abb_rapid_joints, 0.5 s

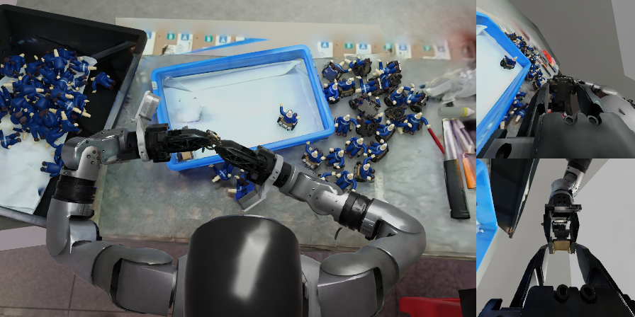R joints -40 -44 66 -11 -69 9 -35, 242 51 187, 30 91 30, -56 -9 82, 40. L joints -29 58 -5 3 -94 64 -46, 254 80 198, 14 -99 -1, -55 -8 83, 39. Camera -13 6 899, 31 2 -95, 4 -100 0
T_ROB_R: MoveAbsJ [-40.1,-43.7,65.5,-10.9,-69.0,9.2,-34.9], vmax, fine, tool0;
T_ROB_R: g_MoveTo 39.6;
T_ROB_L: MoveAbsJ [-29.4,57.9,-5.4,3.1,-93.8,63.5,-45.8], vmax, fine, tool0;
T_ROB_L: g_MoveTo 38.8;

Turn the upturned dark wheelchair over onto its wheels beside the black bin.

T_ROB_R: MoveAbsJ [-39.9,-43.5,65.5,-10.8,-69.4,8.7,-35.2], vmax, fine, tool0;
T_ROB_R: g_MoveTo 0.0;
T_ROB_L: MoveAbsJ [-29.4,57.8,-5.5,2.9,-94.0,63.6,-45.5], vmax, fine, tool0;
T_ROB_L: g_MoveTo 63.5;
